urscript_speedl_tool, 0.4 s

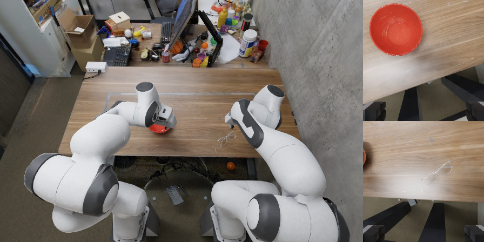R 291 879 511, -22 97 1, 97 22 -1, 78. L -111 919 541, 11 99 -5, 95 -12 -30, 78. Camera 1176, 1 85 53, 100 -1 0

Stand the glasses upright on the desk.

speedl(in_tool([0.000, 0.021, -0.007, 0.18, 0.00, 0.00]), a=5) # right
rq_move(0) # right
speedl(in_tool([0.053, 0.080, 0.059, -0.11, -0.06, 0.21]), a=5) # left
rq_move(193) # left
